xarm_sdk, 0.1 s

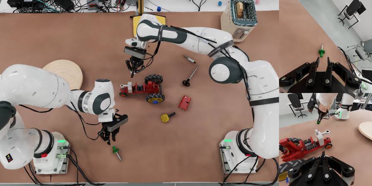R 391 67 96, -68 30 -67, 40 92 0, 0. L 8 181 73, -71 -3 -70, -54 66 52, 34. Camera -84 15 1045, 36 1 -93, -1 -100 -1
right.set_servo_cartesian([390.6, 67.4, 96.3, -179.6, -48.2, 156.1])
right.set_gripper_position(0)
left.set_servo_cartesian([7.8, 180.9, 73.1, 143.4, -28.8, -120.8])
left.set_gripper_position(325)

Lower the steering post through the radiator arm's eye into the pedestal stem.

right.set_servo_cartesian([390.5, 67.2, 96.7, -179.7, -48.1, 156.2])
left.set_servo_cartesian([-9.7, 174.2, 40.9, 142.2, -27.8, -120.7])
left.set_gripper_position(324)
